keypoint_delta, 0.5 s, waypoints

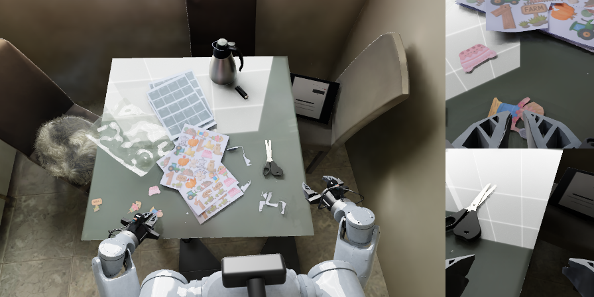R 335 1052 328, -27 59 76, 95 3 32, 79. L -281 1117 219, 28 71 65, 92 0 -40, 9. Camera 1146, -1 91 41, 100 1 0

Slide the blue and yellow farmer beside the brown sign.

L503508504495500502504500499
